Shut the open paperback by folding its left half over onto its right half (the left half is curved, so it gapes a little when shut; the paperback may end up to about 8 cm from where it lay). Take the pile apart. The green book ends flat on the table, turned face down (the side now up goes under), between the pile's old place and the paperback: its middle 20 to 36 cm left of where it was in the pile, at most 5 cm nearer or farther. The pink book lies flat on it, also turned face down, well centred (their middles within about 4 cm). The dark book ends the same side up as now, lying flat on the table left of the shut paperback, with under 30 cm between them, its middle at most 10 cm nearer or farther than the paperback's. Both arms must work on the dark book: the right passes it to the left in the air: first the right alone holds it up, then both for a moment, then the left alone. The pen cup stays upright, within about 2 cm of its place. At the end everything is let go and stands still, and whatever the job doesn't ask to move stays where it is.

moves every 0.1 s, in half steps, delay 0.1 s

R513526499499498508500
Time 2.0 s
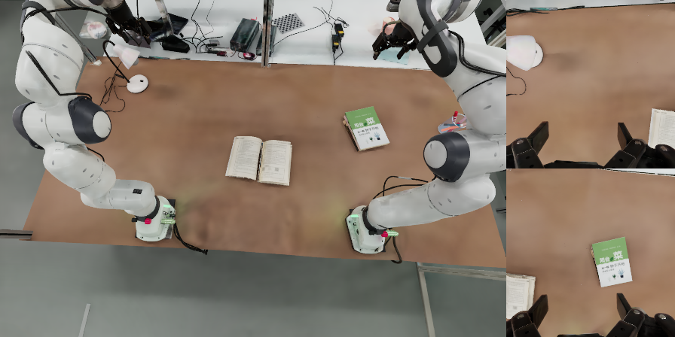C570 R628679431501600502600499504088e636634313 L385682457505600505599495487088e374637337

R528552497498498514500
R537568497498498519500
R531562494498496519500
R525558494498496519500
R532560497498496519500
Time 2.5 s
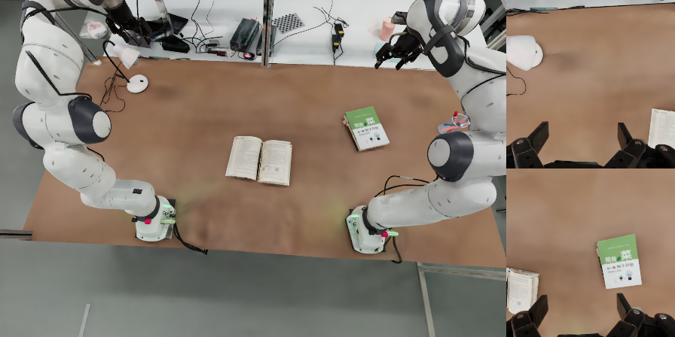C570 R635694429486599499599514506088e638634312 L385682457505600505599495487088e374637337

R531562499498496519494
R529560500498496519494
R529560498499496517492
R532560497499496517500
R529560498498498519494
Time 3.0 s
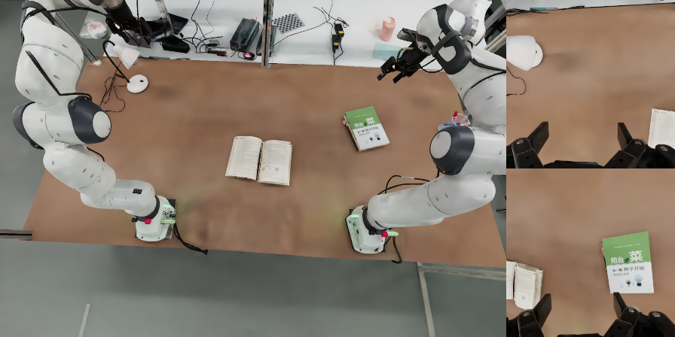C570 R644710428470595495595530509078e641635315 L385682457505600505599495487088e374637337

R530560501498498519500
R531560499498496519495
R529558498499496517500
R529558498498496519495
R531560499498496519500
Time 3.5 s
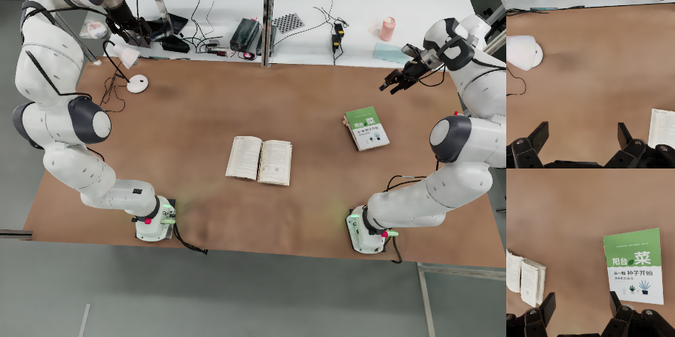C570 R652726427455589492588545510071e645638323 L385682457505600505599495487088e374637337

R531560499498496519495
R531558499498496519500
R529554500498496519494
R533556500496498518500
R533558500497498516493
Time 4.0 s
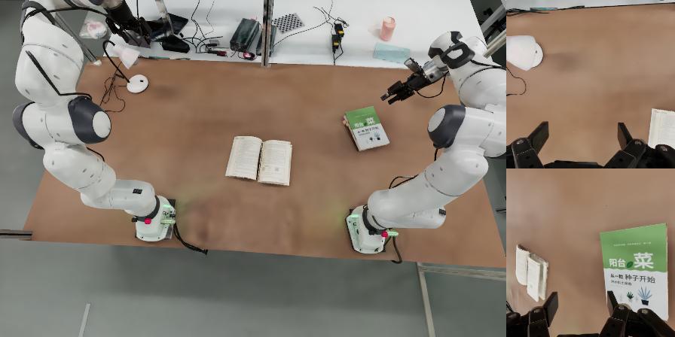C570 R660742426441580489579560511062e652645334 L385682457505600505599495487088e374637337

R531558499498496519500
R530556501498496519495
R532556501498496519500
R532556501499496517500
R530556501498496519500
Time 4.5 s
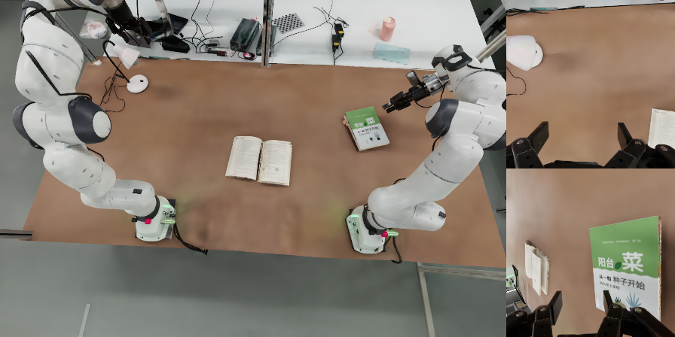C570 R668757425431571485570571512057e660655344 L385682457505600505599495487088e374637337

R533556500496496518500
R535558500496496518500
R520530505500498511500
R515524505500498511500
R514524502500498511500
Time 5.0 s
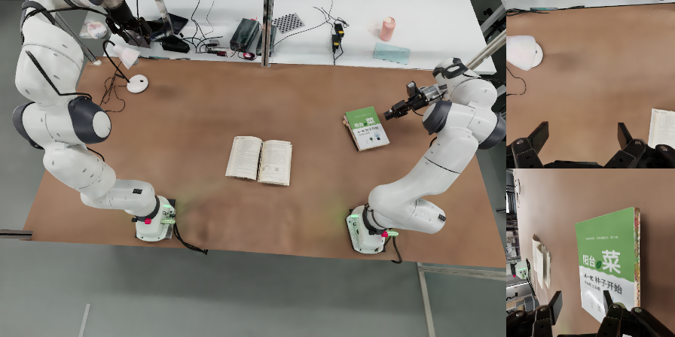C570 R675770425422560482559580512057e671671353 L385682457505600505599495487088e374637337

R521538498499498513500
R515526500499500506500
R509508504500498504500
R506506505500498504500
R512520499498498505500
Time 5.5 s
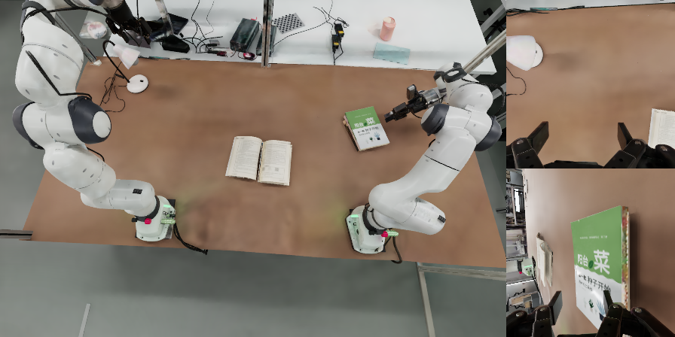C570 R678776425418554480553584512057e675679355 L385682457505600505599495487088e374637337

R512518499499500506500
R508506501
R505508502500498504500
R506512501
R508514501498500504500
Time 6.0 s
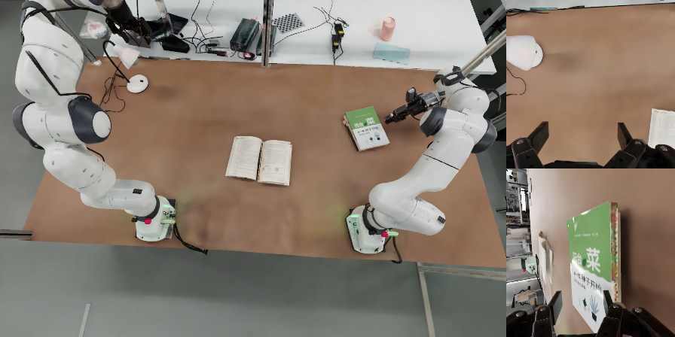C570 R680781424416551479549586512057e678685357 L385682457505600505599495487088e374637337

R506506501
hold
R499496502
R499496502
hold
hold
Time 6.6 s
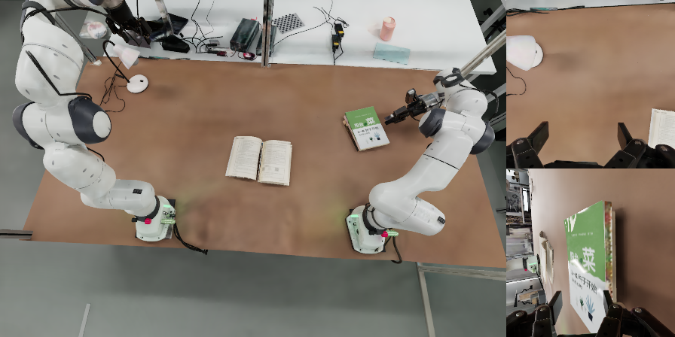C570 R681781424416550479549587511057e679688357 L385682457505600505599495487088e374637337

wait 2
R497518501
R495538502
R495548502502500501500
R495540502
R494524499
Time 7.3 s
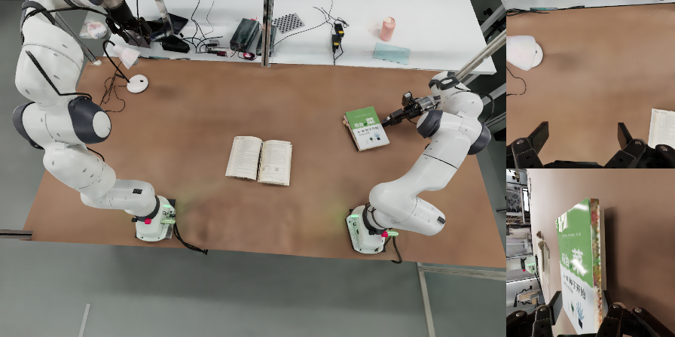C570 R680789424416549479548587511057e680691358 L385682457505600505599495487088e374637337

R487520499
R480518495
R478516495
R478508495
R478508495
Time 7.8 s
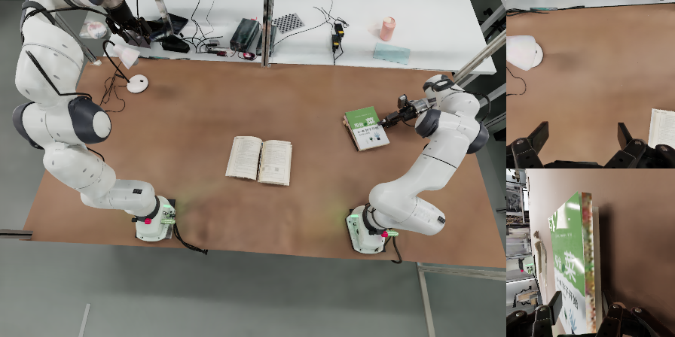C570 R675793423416549479548587511057e678690359 L385682457505600505599495487088e374637337

R478508495
R478510495
R491504496502500501460
R501498498502500501460
R504490500500500500460
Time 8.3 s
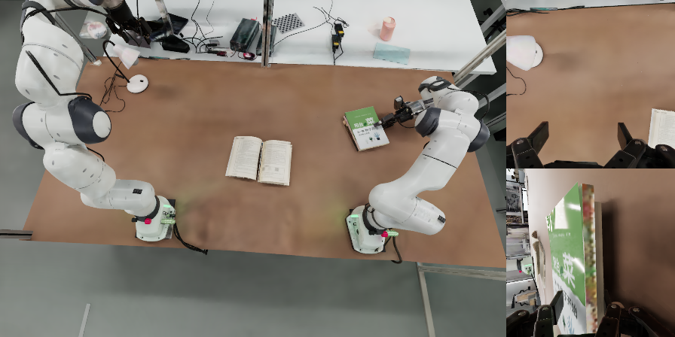C570 R672794422416550480548587512044e677688359 L385682457505600505599495487088e374637337

R504484502499498502460
R501474503500498500460
R500466500500500500461
R496456498501500498463
R493450497498500499465
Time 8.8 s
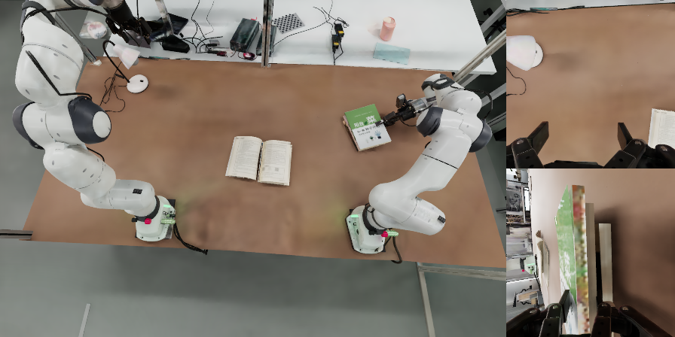C570 R672789423415549479548587512035e677686358 L385682457505600505599495487088e374637337

R489454495498500499466
R485458493500500500468
R485464493500500500470
R485466495500500500471
R492464494500500500473
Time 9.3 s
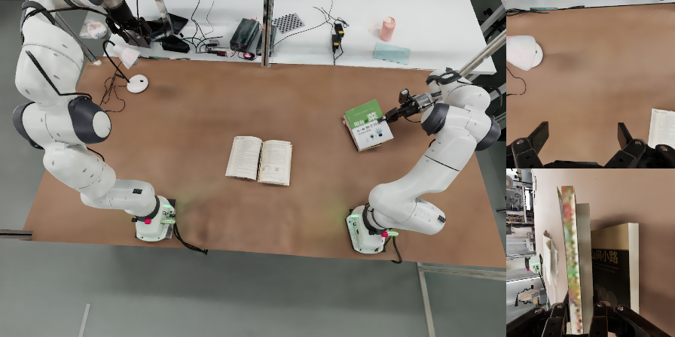C570 R669778422416550479548587512027e674676355 L385682457505600505599495487088e374637337

R496454489500500500473
R501446487500500500473
R502446486
R500468489
R499486493
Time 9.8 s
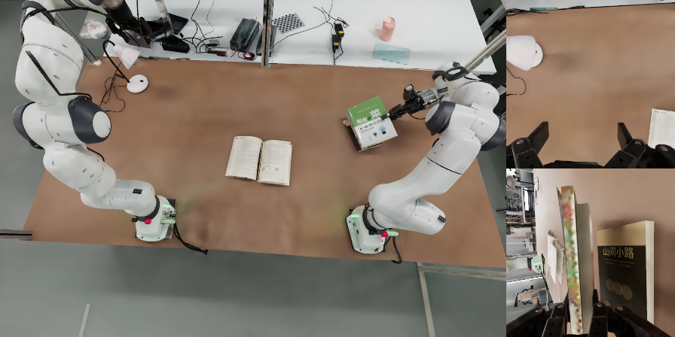C570 R669768420416550480549586513027e672670352 L385682457505600505599495487088e374637337

R497496497
R498494499
R498492499
R498492499
R498494499
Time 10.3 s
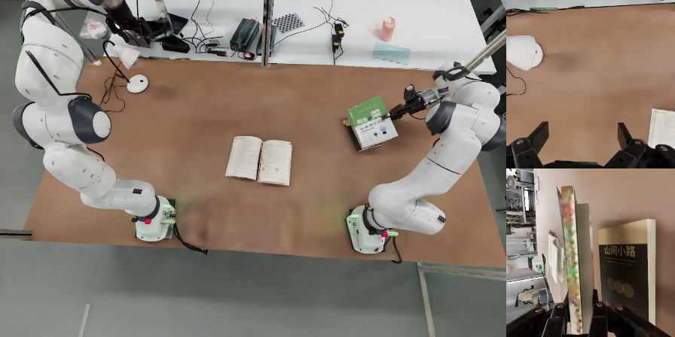C570 R669768420416550479548587512027e671668351 L385682457505600505599495487088e374637337

hold
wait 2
R484482502505500485490
R469466501508500468490
R448456499508500458490
R443462496508500462490
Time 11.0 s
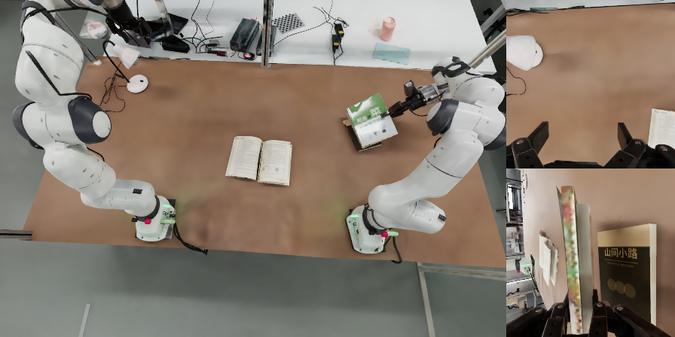C570 R663761420426565481563576516027e663658345 L385682457505600505599495487088e374637337

R451482498510502463490
R452482500510502463490
R443476501509500460490
R440478502509500460490
R444488503509500460490
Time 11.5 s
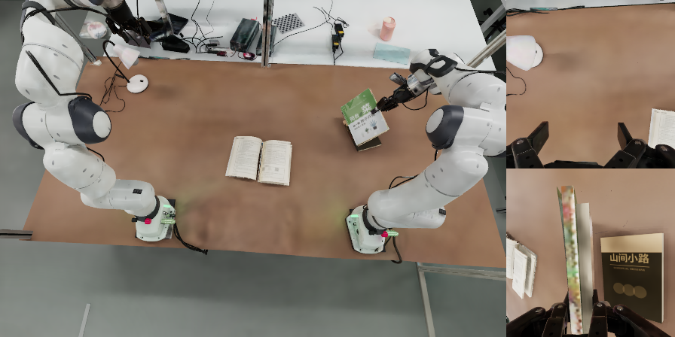C570 R649754421452587488584550521027e647641329 L385682457505600505599495487088e374637337

R444490503510500463490
R441492504511500461490
R441494504511500461490
R439498503511500461490
R442500507510500463490
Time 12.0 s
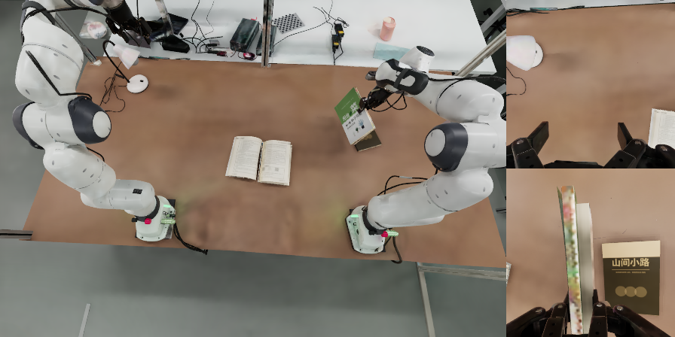C570 R632753421483598495595518524027e637635317 L385682457505600505599495487088e374637337

R441502509513500462490
R440504506513500462490
R440506506513500462490
R440508506511500461490
R440512511513498462490
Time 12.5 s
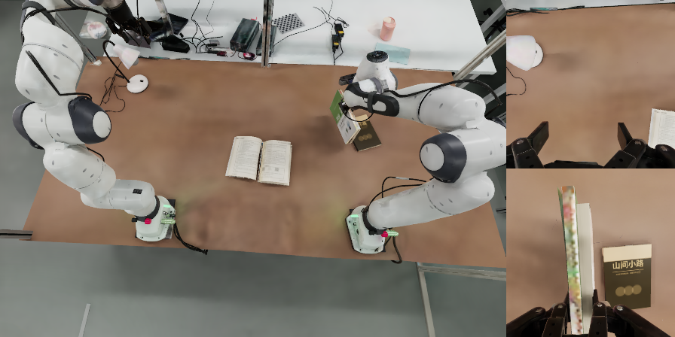C570 R616755421516599503596483523027e631635316 L385682457505600505599495487088e374637337

R440516512513498462490
R442520511513498462490
R443524510511498461490
R443528510511498461490
R446534509511498461490
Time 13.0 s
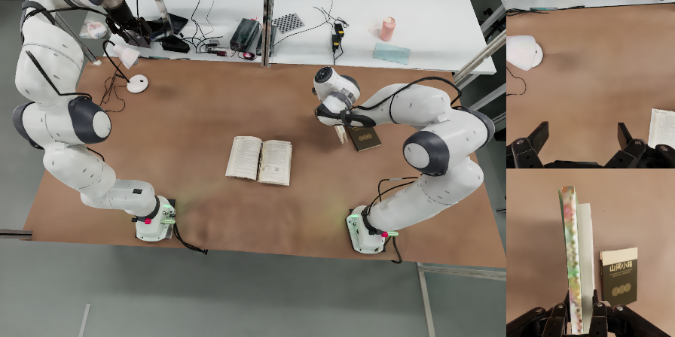C570 R601761421549587511584450521027e621641325 L385682457505600505599495487088e374637337

R448538508511498461490
R451540507513498462490
R456542506512498464490
R460542506510496463490
R469540506508496467490
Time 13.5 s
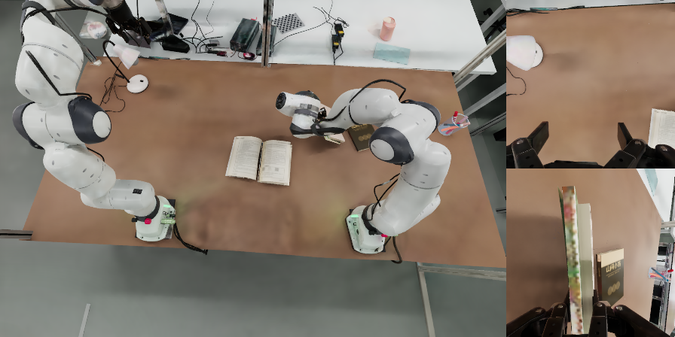C570 R590773420575564517562423515027e605654338 L385682457505600505599495487088e374637337

R473536507509498471490
R480530506506498481490 L519520491495506496500
R486528507504498486490 L540538483493510492500
R489524506502496495514 L552550477492512490500
R489520504502496496509 L548546480492512488500
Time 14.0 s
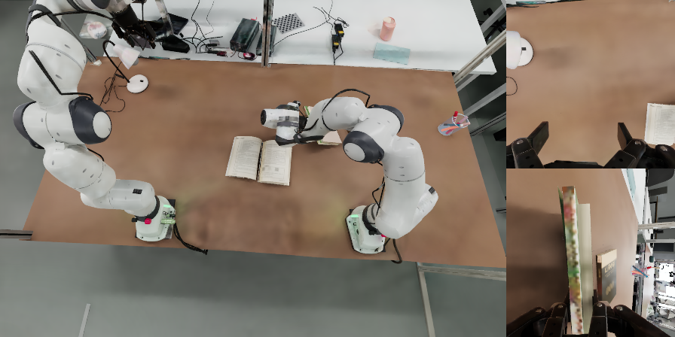C570 R586781419584550519549414512027e594668344 L392689454510600500598490481088e375637337

R488530503500496500520 L546542477492512488500
R488538503500498500513 L547544479492512490500
R491540505500498500517 L548546480492514490500
R495536506500496500509 L548546480492514490500
R498532505500496500512 L546546481492512490494
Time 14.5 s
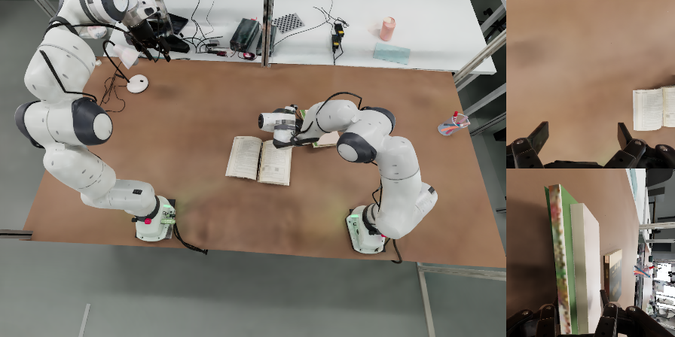C570 R585789419584550519549413512056e591673346 L404700448519598490593479471088e376637337

R498530505 L548544480492512490494
R488520503 L548544480492512488493
R476512500 L546544481492512488500
R464504497 L543542482493510490500
R461504494 L537534486494508493500
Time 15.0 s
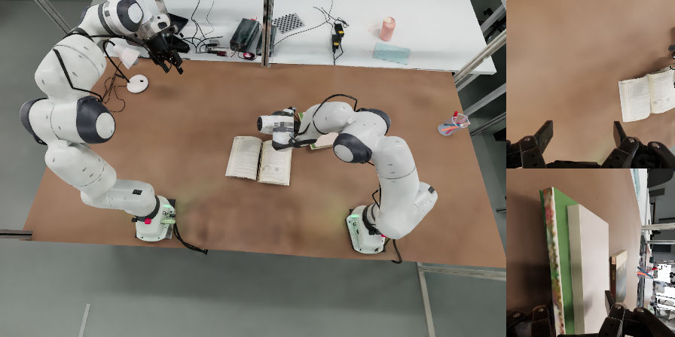C570 R581792419584550520548413512060e589676346 L416712443527594480587467463079e377638339

R466504493 L529526489496508494500
R481506498 L514514493497504497500
R483504499 L513512495497504497495
R483504499 L516512494497504497495
R479502497 L517516492497504497500
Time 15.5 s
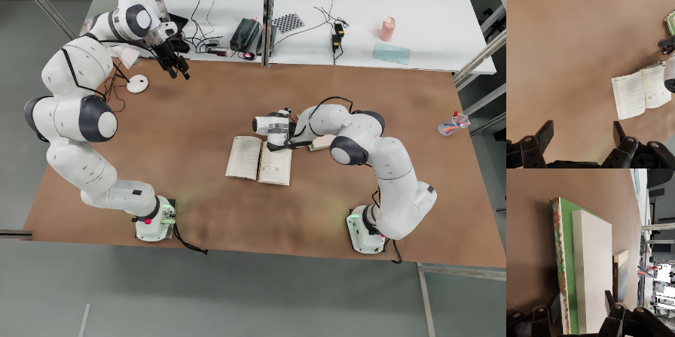C570 R577792418584550520549413512060e587678346 L421717441529593475584463460074e378638341

R481504498 L513512495
R486508498 L511508496499502497500
R486510498 L511508496497504497500
R484508497 L511510496
R483508499 L511510496499502497500
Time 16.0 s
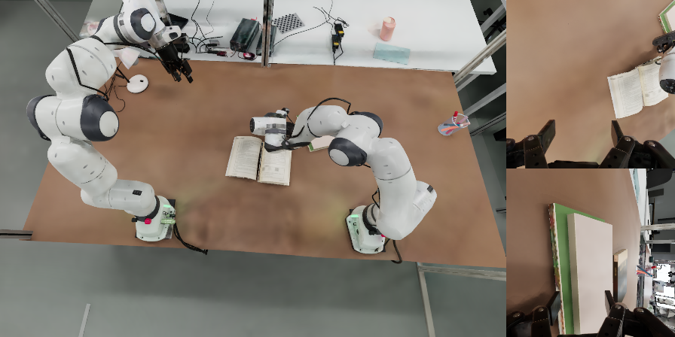C570 R574791417584550520548413512060e586679345 L424719439530592473582461459074e378639342

R489510500 L508504497
R493510501
R496508500
R496508500
R496508500
R496508500
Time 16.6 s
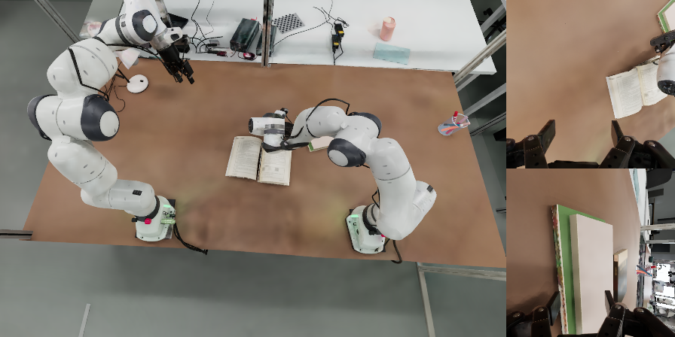C570 R573791417584550520548413512060e585679345 L425720439531591473582460458074e379639342

R496508500
R497504501
hold
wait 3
R509480500505512509500 L519518491495506496500
R519460497510524517500 L539536482491512491500
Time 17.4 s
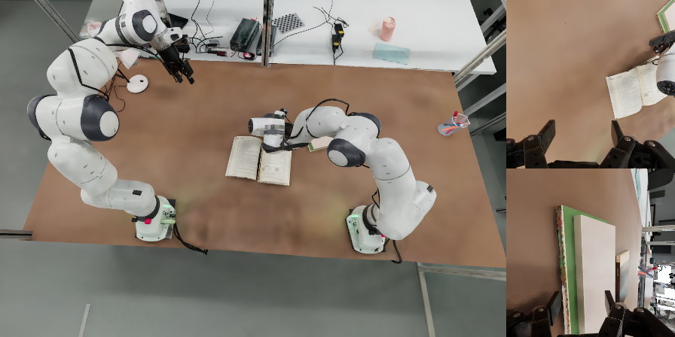C570 R572791417584551520550414509060e587677345 L426721438531591472581459457074e379640343

R530450496511530525500 L553552480490514489500
R536458492512528523500 L549548483492512490500
R541474488511528520505 L546542481492512490500
R544476489511528520505 L547542479492512490500
R549478493510528522507 L549546483492512490495
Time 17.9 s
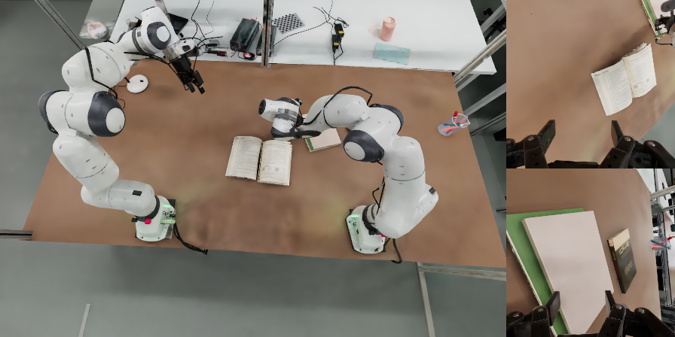C570 R581781416577564506564424487063e596666344 L437732433536585461571448453074e381643349

R552482491510528522500 L549544483492512490495
R551490490512530523506 L548542482491512491494
R551494490512530523500 L548544482491512491500
R552496491510528522506 L548544482492512490495
R552498491511528520500 L548544482490514489500
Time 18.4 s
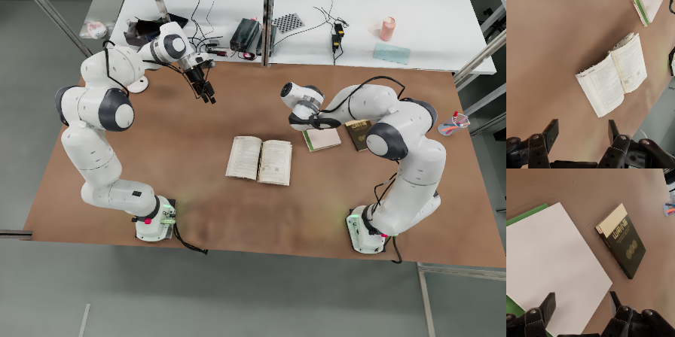C570 R594777415562578494571441462072e609654340 L450744427538578451561439450067e384648356

R550502492513528521506 L549544483492514490495
R551504490513528521500 L549542483492512490500
R552506491512528523506 L548542480492512490500
R552508491510528522500 L546542481492512490500
R550510492512528523507 L549544483489512491495
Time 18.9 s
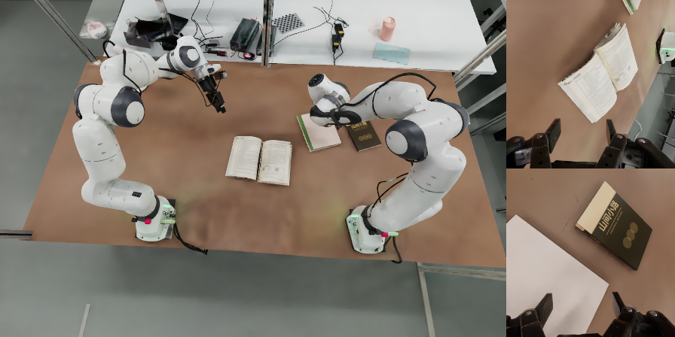C570 R609778414542590489566462436082e621645334 L463757421539569439547428448062e389658366

R549512493513528521500 L549544483489512491495
R549514493513528521505 L547542484492514490495
R550516492511528520500 L547542484492514490500
R547518493512528523500 L548542482492514490500
R544520494512528523500 L548544482490514489500
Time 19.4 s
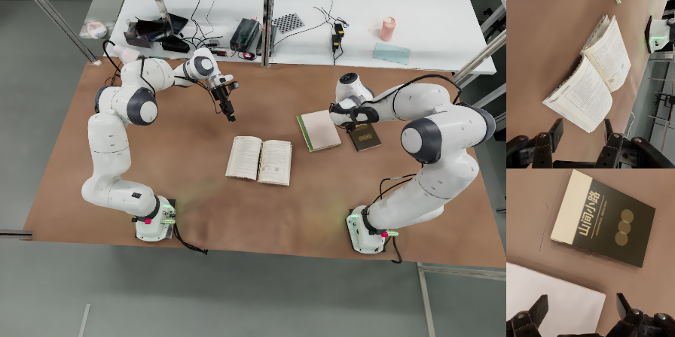C570 R623782413522597491552481417087e629641330 L476769415537560429533420450056e394671374

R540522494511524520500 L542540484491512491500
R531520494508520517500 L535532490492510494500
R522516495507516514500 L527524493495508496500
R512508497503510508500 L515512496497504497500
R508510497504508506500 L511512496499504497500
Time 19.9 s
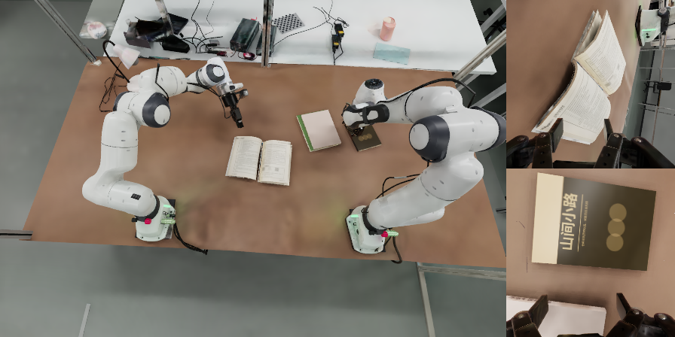C570 R631786413508600496538493408087e634640329 L484777412535553423525415453056e399684379

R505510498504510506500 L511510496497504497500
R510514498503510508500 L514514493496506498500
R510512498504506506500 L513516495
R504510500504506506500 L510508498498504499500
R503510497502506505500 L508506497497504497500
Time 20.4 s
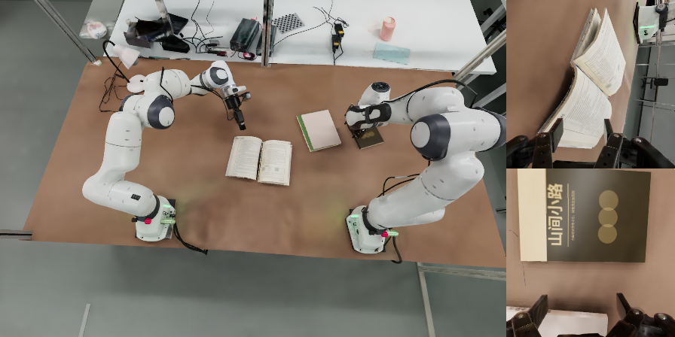C570 R633789413503600499532498405087e635641330 L487779410534551421521414453056e401688380

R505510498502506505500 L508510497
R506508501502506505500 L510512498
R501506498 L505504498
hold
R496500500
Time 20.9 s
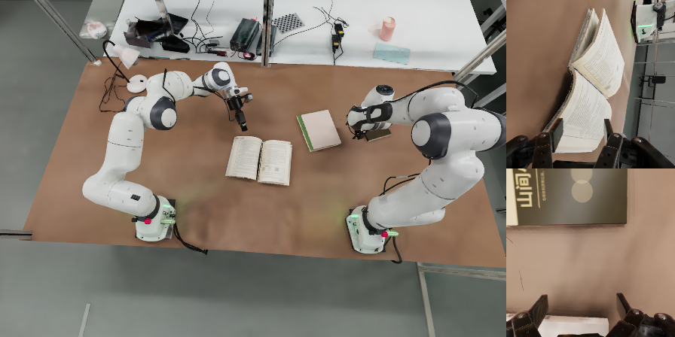C570 R634790412500600500529500404087e636641330 L489781410534550420519413454056e402691381

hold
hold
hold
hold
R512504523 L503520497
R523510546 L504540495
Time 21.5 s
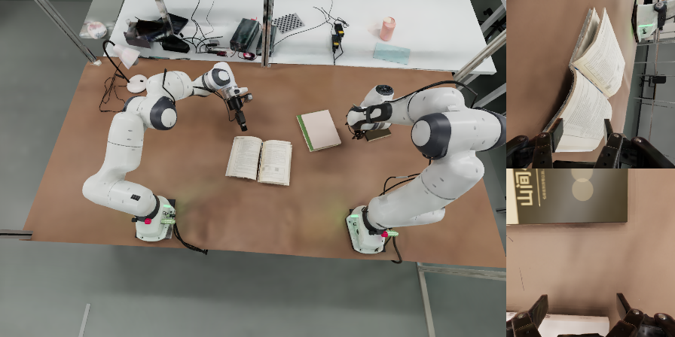C570 R634790413500600500528500404087e636642332 L489782409534550420520413454056e402692381

R532514560 L507552494
R529514557 L507548494
R526508555 L507532494
R526508555 L507524490
R526512553 L507516484
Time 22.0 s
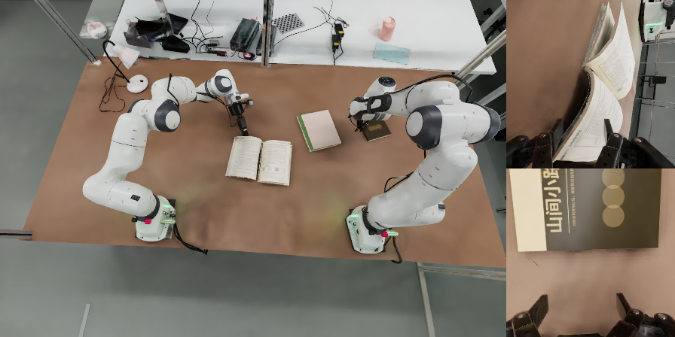C570 R642793428500600500528500404087e638648341 L490792407534550420520413455056e404697381

R525514551 L510510478
R520522538 L511504476
R515532524 L511502476
R511542509 L508488488488492508500
R510544507 L506474501475484517500
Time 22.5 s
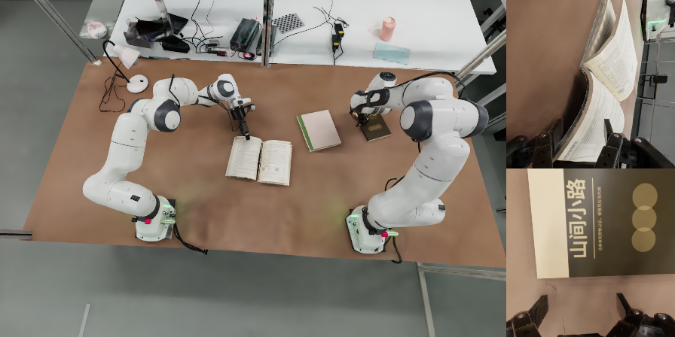C570 R647800437499600500528500404087e640654349 L493793402534549419523413457056e405696381

R514528504 L507464510469484519500
R516512507 L509466509471486520500
R533498515501506498500 L515468505476486524500
R547498521499514497500 L518468504478484525500
R561502525498522499500 L520470500482484529500
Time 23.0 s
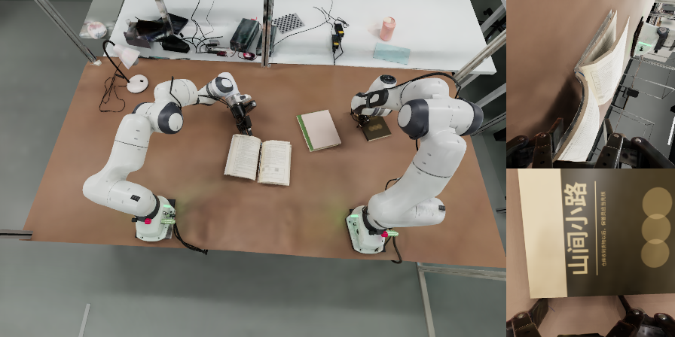C570 R653804439500600500523500403087e642659353 L495785404538536415547413484056e405702382

R566502529500528500500 L520472500484484530500
R567502526500530500500 L522474499486484531500
R567502521498528499500 L523474502484484530500
R567500517498528499500 L523480502486482531500
R570500514500530500500 L525480503486482531500
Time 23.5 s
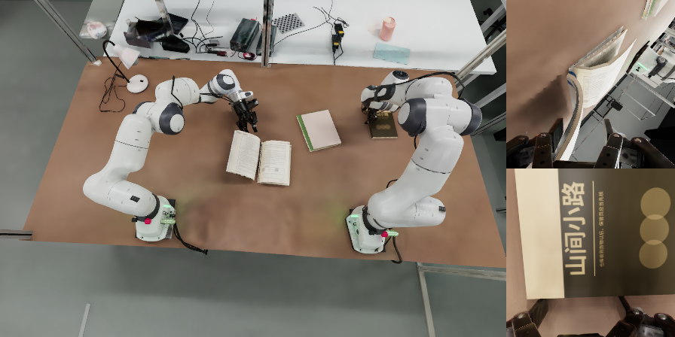C570 R670804445500600500497500400087e646663356 L500780404540535415571430505056e407700381

R570500510500530500500 L528480502488482532500
R567500506498528499500 L529482500488482532500
R569500502498528499500 L530486501490482533500
R569500498500530500500 L531486499489482530500
R571500493501530498500 L536488498489480530500
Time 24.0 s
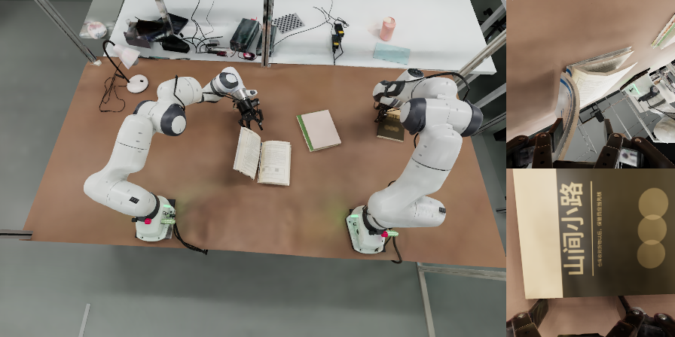C570 R686804447499600500472500404087e650667358 L506776404543538418585453522056e410697379

R570502490499528497500 L538488497489478530500
R567500486498530499500 L541492496491478531500
R566500484498530499500 L544494494491478531500
R570500476498530499500 L544502494490478528500
R563500476500530500500 L542506495490478528500
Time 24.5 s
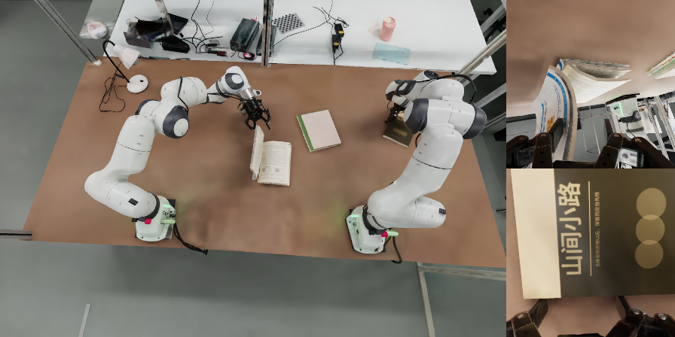C570 R705804443500600500443500418087e656669358 L518775403547544423588484544056e414694375

R558500473500528500500 L544508495496482518500
R554500472500524500500 L549508493503486508500
R515500476498512499500 L550514492505488504500
R480500482 L547520493505490504500
R456498471 L523502508503494503500
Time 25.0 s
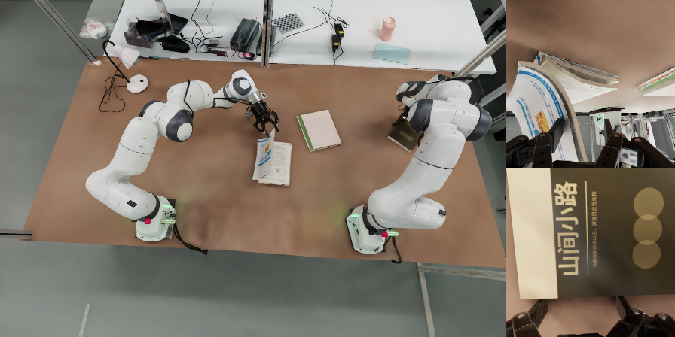C570 R712804437499600500431499428087e658668357 L529778402551549429583493555056e418693373

R460496462 L499484522
R480498467 L487482520
R483498475 L490484513
R479500478 L502484505
R475498473 L500478509
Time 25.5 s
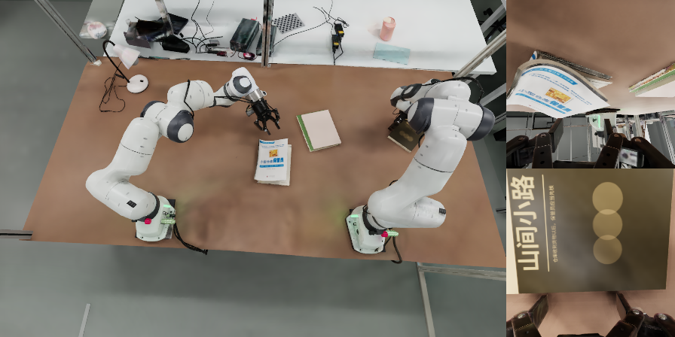C570 R705804430500600499431499428087e654663354 L529775405552549430582493556056e419694373

R484498482 L496484509
R495498491 L495488506
L500486504
L500484504
L500484504
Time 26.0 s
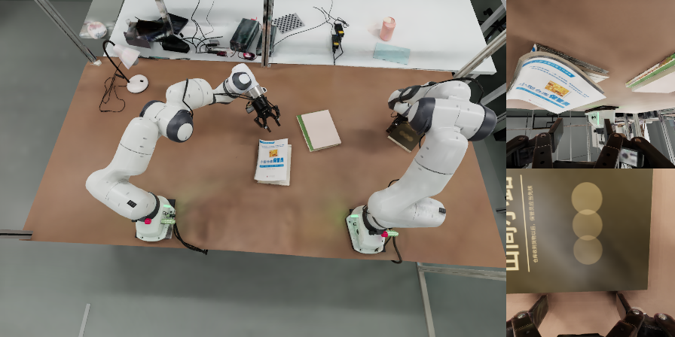C570 R703804427500600500431500428087e653661353 L529770407552549430582493556056e418693373

L498486504
L498484504
L499488502
L500494500
hold
